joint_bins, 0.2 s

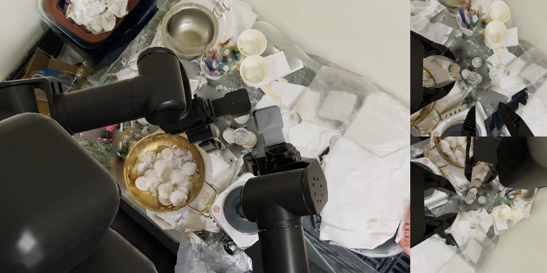R joints -20 -32 45 -105 -4 69 33, 396 -127 97, 20 30 -93, 84 -55 0, 56. L joints -19 5 -39 -87 29 81 17, 368 1 49, 20 -16 -97, -58 -81 1, 56. Camera 133 -174 1351, 16 14 -98, 64 -77 0

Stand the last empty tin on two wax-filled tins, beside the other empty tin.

128 128 128 128 128 128 128 154 139 143 135 92 142 136 137 155
